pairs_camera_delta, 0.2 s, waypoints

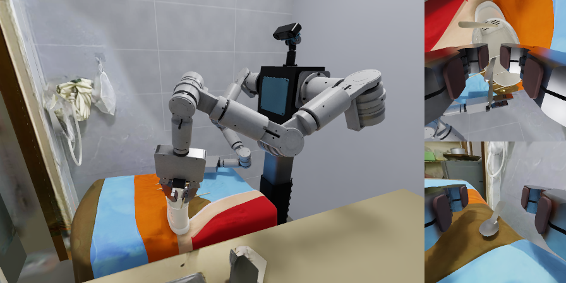R -238 144 1323, -98 3 20, 18 -31 93, 101. L -127 224 822, -12 69 71, -99 -14 -2, 30. Camera 631, 0 -94 -34

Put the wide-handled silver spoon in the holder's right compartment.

R: position x=+0 y=+0 z=+0 grip=-1 | L: position x=+5 y=-20 z=-8 rotation rx=+0.3 ry=-0.2 rz=+0.0 grip=-2
